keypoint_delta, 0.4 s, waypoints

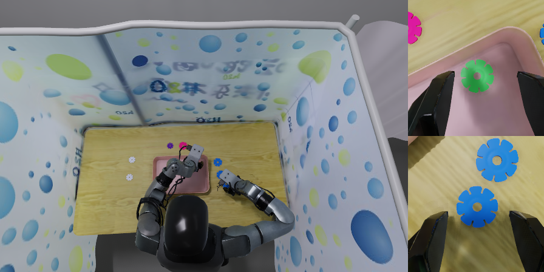R 132 1100 183, -32 91 26, 64 0 77, 50. L -19 1065 283, 21 87 45, 91 0 -42, 51. Camera 1134, 2 93 36, 100 -2 0

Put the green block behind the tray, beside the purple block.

R500500500500500500500500500 L490564493503501498495499501
